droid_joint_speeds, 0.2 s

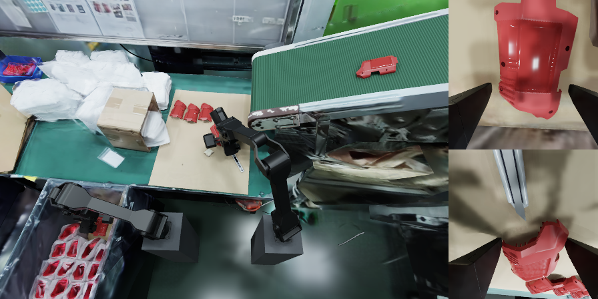R joints 32 118 79 -25 7 -168, 411 5 19, 41 13 -90, -31 95 -1, 67. L joints 77 156 85 -21 0 -99, 90 606 -235, 0 -5 -100, 7 100 -5, 86. Camera -168 -30 934, 49 3 -87, 3 -100 -2

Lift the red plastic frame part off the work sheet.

[-0.01, 0.01, 0.01, -0.01, -0.03, 0.00, 0.45, 0.00, 0.00, 0.00, 0.00, 0.00, 0.00, 0.00]
